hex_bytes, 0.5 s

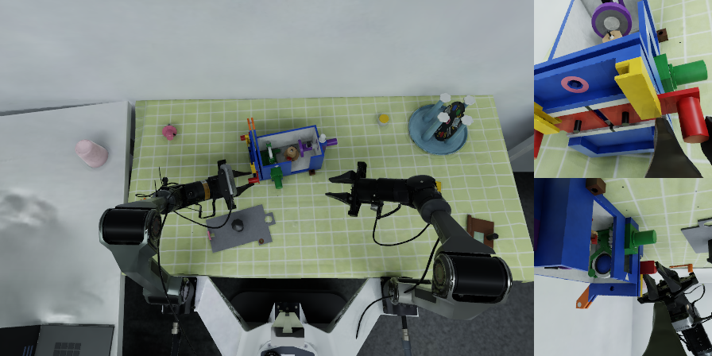R 127 851 266, -83 51 23, -24 3 -97, 33. L -109 922 319, 80 48 36, 19 36 -91, 26. Camera 999, -5 94 33, 100 6 0

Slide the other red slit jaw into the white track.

800800800800800800ABA7FE80075E7F1807805C04
